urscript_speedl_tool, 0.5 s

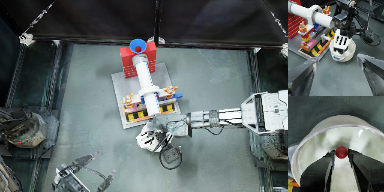R 44 922 182, 1 100 0, -89 1 -46, 18. L -113 710 63, 65 31 69, 74 -3 -68, 59. Camera 943, 0 93 36, 100 0 0

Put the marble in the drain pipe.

speedl(in_tool([-0.023, 0.066, -0.167, -0.15, -0.33, -0.05]), a=5) # right
rq_move(233) # right
speedl(in_tool([0.000, 0.000, 0.000, 0.00, 0.00, 0.00]), a=5) # left
rq_move(0) # left
